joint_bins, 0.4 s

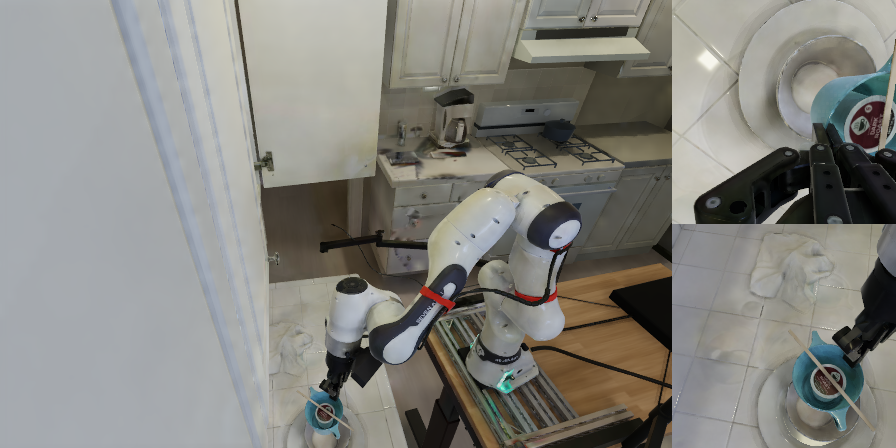R joints 5 0 -3 -138 18 148 38, 532 42 167, 17 17 -97, 75 62 24, 4. Camera 656 510 1082, -21 -77 -60, -96 26 0

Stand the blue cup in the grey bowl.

129 132 129 128 130 133 128 0
